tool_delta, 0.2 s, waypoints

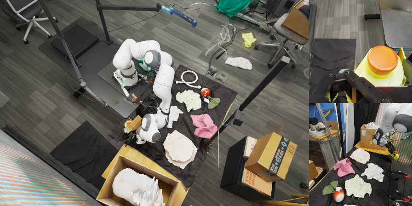R -190 1420 531, -60 65 47, 64 3 77, 75. Camera 1508, 0 89 45, 100 0 0

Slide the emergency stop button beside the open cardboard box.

R470488472508504491481
